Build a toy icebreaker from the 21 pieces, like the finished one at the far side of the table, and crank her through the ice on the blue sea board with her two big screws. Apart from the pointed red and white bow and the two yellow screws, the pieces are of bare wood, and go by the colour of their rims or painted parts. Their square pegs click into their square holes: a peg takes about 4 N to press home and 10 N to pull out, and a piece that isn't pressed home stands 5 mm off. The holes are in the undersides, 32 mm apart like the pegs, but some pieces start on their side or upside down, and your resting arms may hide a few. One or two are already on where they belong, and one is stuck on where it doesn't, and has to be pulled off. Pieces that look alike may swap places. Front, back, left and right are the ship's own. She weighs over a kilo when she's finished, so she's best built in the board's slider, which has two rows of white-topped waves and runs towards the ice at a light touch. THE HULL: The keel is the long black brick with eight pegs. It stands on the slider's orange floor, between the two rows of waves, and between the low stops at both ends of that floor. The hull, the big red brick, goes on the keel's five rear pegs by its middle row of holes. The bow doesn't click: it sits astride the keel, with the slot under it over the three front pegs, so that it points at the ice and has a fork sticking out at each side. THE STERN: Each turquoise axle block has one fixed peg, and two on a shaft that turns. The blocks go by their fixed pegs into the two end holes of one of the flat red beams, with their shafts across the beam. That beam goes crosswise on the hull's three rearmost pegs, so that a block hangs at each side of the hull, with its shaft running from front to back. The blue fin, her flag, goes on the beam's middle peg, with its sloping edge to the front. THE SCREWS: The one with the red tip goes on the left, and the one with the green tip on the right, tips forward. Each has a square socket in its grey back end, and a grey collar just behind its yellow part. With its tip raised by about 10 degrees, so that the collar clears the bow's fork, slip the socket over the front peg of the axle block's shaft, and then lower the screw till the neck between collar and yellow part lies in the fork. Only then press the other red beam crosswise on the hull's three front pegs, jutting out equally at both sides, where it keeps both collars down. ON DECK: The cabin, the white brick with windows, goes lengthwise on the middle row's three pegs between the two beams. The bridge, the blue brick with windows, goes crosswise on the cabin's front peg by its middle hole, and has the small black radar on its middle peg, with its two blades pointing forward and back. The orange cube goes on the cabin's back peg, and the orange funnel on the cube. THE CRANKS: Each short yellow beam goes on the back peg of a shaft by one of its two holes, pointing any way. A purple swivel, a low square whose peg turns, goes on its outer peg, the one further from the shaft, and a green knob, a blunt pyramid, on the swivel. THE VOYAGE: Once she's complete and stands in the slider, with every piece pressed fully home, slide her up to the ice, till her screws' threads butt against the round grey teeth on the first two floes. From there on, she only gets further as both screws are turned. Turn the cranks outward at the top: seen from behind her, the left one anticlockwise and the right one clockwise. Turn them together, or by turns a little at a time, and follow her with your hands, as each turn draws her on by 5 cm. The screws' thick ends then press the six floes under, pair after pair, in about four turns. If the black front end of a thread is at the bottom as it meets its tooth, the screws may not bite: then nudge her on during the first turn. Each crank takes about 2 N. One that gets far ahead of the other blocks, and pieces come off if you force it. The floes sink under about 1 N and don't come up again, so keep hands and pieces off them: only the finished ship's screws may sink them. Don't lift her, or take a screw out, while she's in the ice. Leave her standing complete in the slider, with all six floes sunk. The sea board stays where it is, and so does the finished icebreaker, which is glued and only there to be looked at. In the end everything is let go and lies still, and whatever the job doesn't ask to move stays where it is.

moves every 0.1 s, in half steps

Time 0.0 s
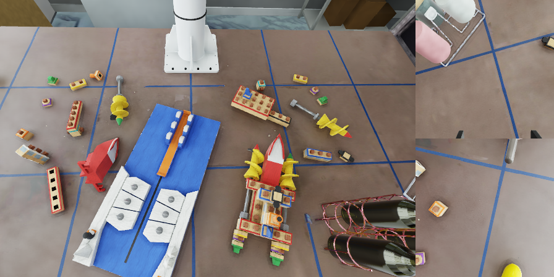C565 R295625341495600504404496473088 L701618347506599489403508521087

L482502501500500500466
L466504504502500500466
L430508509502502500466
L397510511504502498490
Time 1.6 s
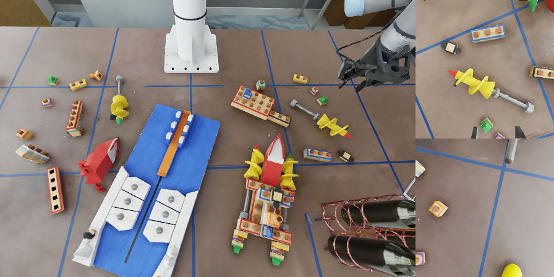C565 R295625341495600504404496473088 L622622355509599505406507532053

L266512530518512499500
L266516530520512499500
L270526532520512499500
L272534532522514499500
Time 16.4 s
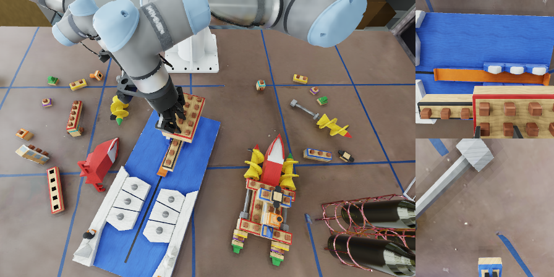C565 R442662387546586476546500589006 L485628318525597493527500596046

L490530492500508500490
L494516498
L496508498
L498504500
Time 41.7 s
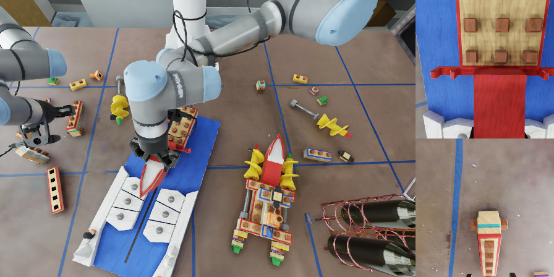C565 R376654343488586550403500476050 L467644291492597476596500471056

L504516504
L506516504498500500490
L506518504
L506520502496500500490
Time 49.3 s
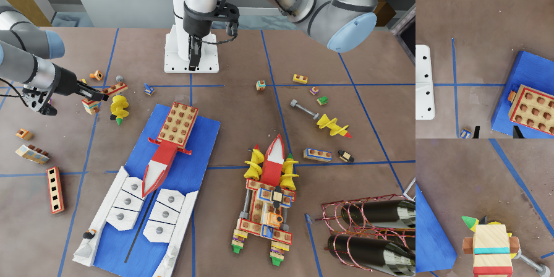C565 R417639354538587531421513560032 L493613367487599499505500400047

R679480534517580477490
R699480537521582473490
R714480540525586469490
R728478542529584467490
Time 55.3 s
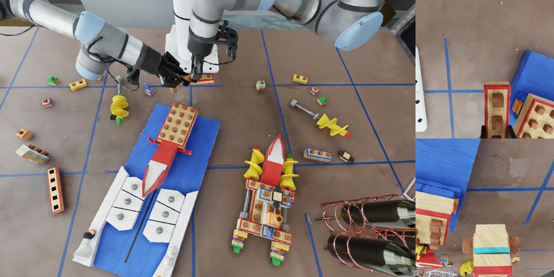C565 R489629367579561503496500600039 L494628367484599499504500400031

R444454497502502502511
R420438496506506502500
R378432505522518505500 L516506507
R345432513538532508500 L531510513
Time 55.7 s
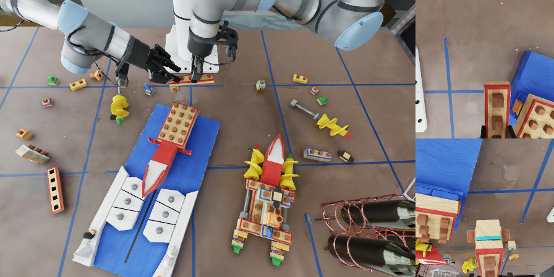C565 R482624366579561503497498600044 L494628367485599499504500400031

R313450522552542510500 L561514529
R293466529559550513500 L584516542500498502490
R282488536565556513500 L619518559500496504490
R276506540565558513500 L645518571500496506490
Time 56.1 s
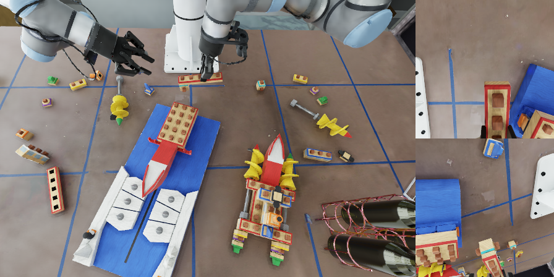C565 R456619369576564503519474595044 L504631371484599499505500400031

R276524542567560513500 L669516582500496508490
R276538544567560513500 L684512590500496508490
R278556544567562513500 L692514593500496510490
R282570546567562513500 L696516595500494510490
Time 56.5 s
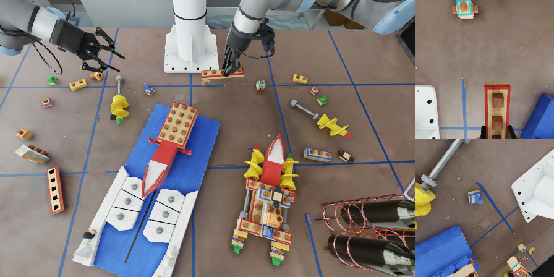C565 R430622374574568503542451576044 L526633382481598499506500400031

R292598545569562513500 L692532595500494510490
R304618545569562515500 L688548593500494510490
R340638541563556513500 L659574579500494510490
R372652536557550513500 L633596564500496510490
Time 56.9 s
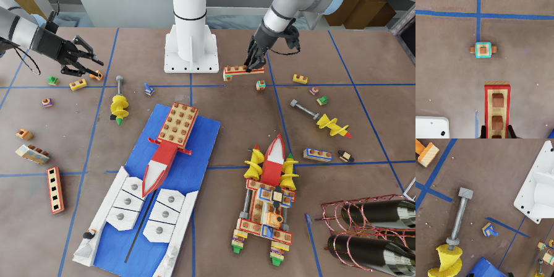C565 R407636379571570504561436547044 L548640392477597498509500400031

R421646528546540510500 L592606544500496508490
R461638520534530510500 L561614529
R493610514522518507500 L535598518
R516586511512510505500 L518584511
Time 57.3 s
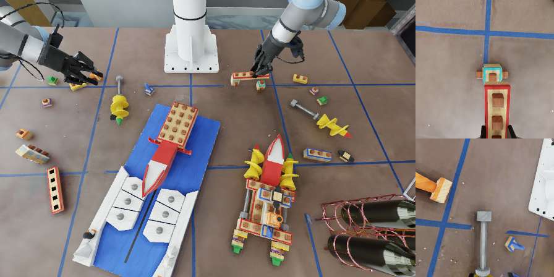C565 R400652382569572506569433527044 L557652396475597498510500401031

R518558507506506502500 L510558506
R516536505 L504536504
R510520502 L500518502
R504512502 L498508500
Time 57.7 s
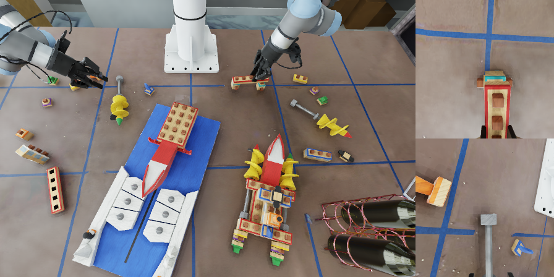C565 R402657382569573506569433525044 L558658397475597497510500401031

R502508502 L498502500
R500506502
R500504502
hold
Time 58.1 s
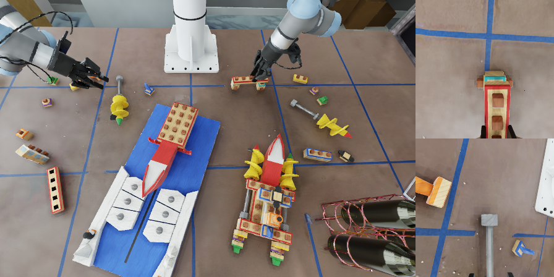C565 R402657383568573505570433525044 L558658397475597497510500401031

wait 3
L500504500
L500508500500500498490
L500512500
L500514500
L502514500
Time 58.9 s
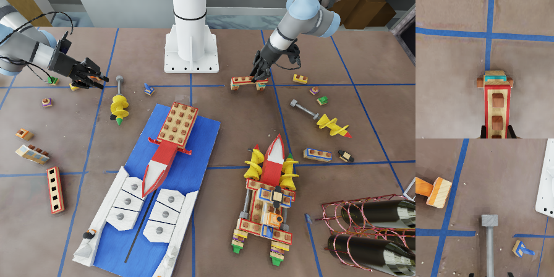C565 R402658383568573506570433525044 L558659397475597498510500401031

L502512500
L502510500
L500510500
L500510500
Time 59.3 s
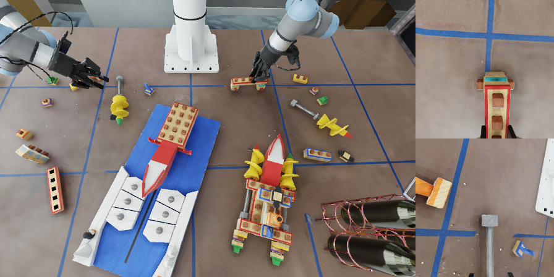C565 R402658383568573506570433525044 L558660397475597498510500401031

L500510498
L500510498
L500512498
L500512500
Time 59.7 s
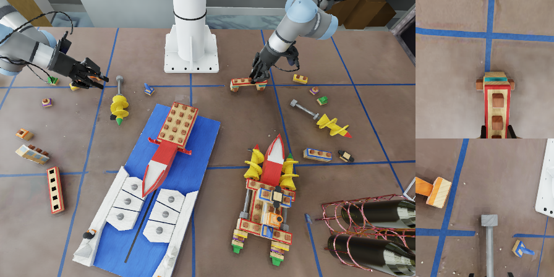C565 R402658383568573506570433525044 L557661397475597498510500401031

L502512500
L502510500
L504510500
L504510500
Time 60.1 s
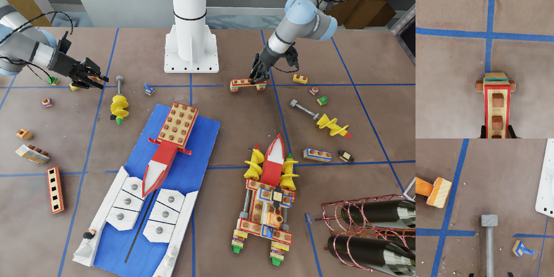C565 R402658383568573506570433525044 L557663397475597498510500401031

L506510500
L506510500500500498490
L508508500
L506508500
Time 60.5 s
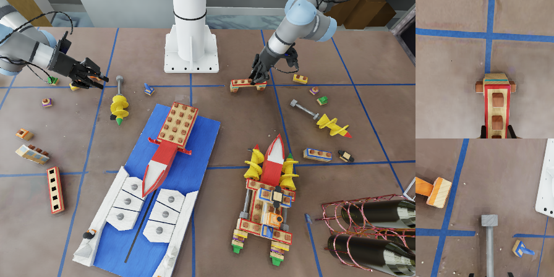C565 R402658383568573506570433525044 L558663397475597498510500401031

L506506500
L504504500
L502502500
L500500500
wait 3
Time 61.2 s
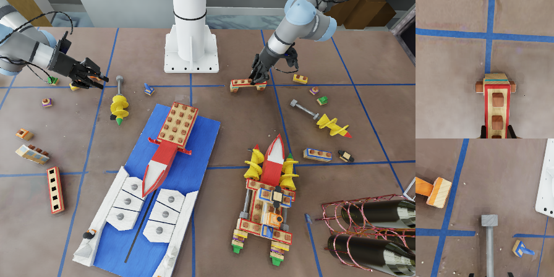C565 R402658383568573506570433525044 L558663397476597498510500401031

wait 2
L500480500
L500460500
L492420494500502500490
L488388489500504500490
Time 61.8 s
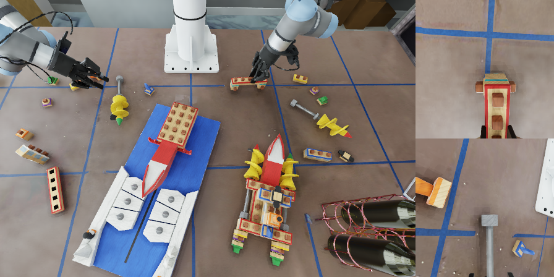C565 R402658383568573506570433525044 L557659397476597498510500401031

L458362464500510500490
L426344443500516500490
L390348417500520498490
L362356398500524498490
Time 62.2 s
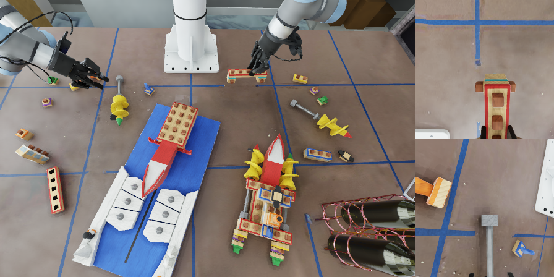C565 R402658383568573506570433525044 L549642391476597499504500400031

L341374383500526498490
L330388372500528498490
L320408364500528500490
L314422360500530500490
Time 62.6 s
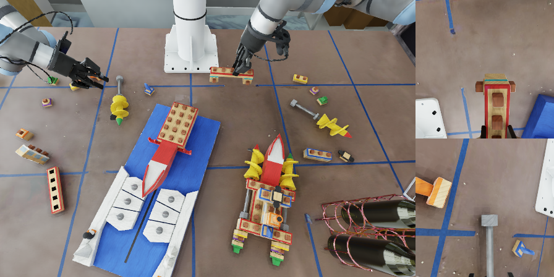C565 R402658383568573506570433525044 L532630378477597502495500400031

L308438357500530500490
L306450355500530500490
L312470359500530500490
L320486366500528500490
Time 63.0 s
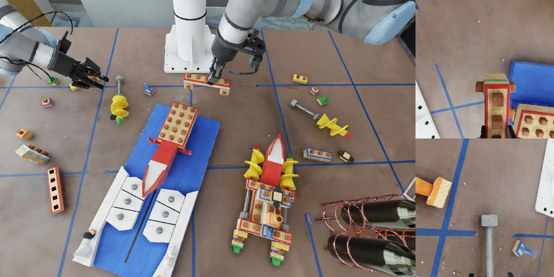C565 R402658383568573506570433525044 L506623359477597505480500402031

L353516389500526500490
L384542411500522500490
L425556441500516500490
L456562462498510500490
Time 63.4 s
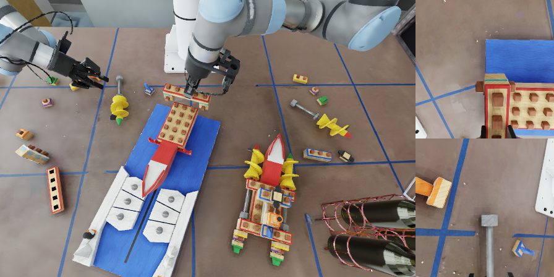C565 R402658383568573506570433525044 L490627348478597507471501404031

L477548479498506500490
L488534489
L494520496
L498510498
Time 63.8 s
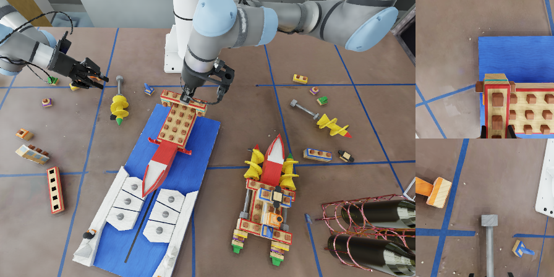C565 R402658383568573506570433525044 L488632346478597507470500405031

L498504500
L500502500
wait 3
L500504500
L500508502502500500490
L500510502
L500512502
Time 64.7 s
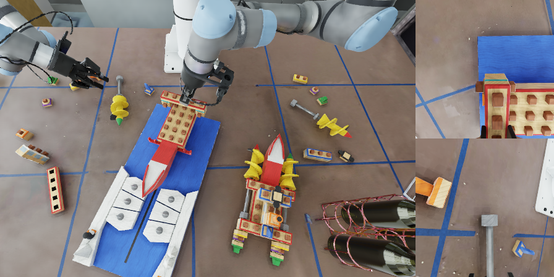C565 R402658383568573506570433525044 L488633346478597507469500405031

L502510502
L502510500
L502510500
L502512500
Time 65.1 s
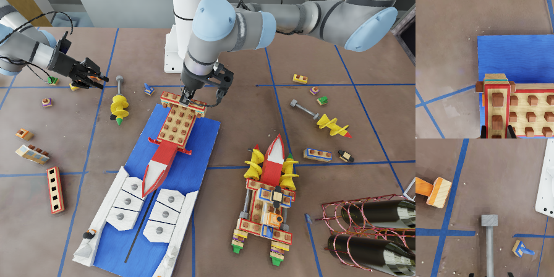C565 R402658383568573506570433525044 L488634346478597508469500405031

L504516502
L506520502
L506522502
L504524502
